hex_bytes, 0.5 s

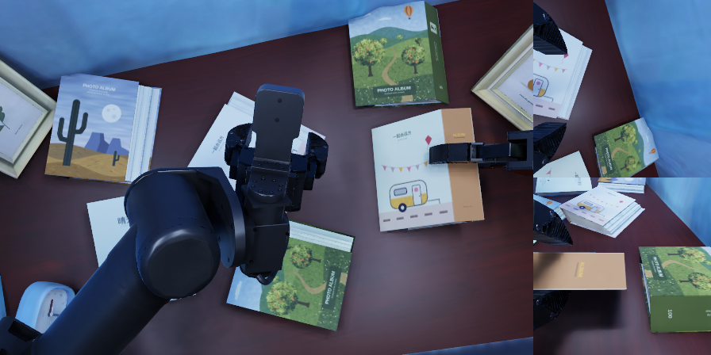R 277 869 194, -72 68 11, 69 72 3, 46. L 18 764 199, 10 80 60, 99 -1 -15, 77. Camera 950, 0 98 18, 100 0 0

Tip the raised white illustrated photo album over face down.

7F794C8B77F37FF7F217B8077FF7FA800800800418
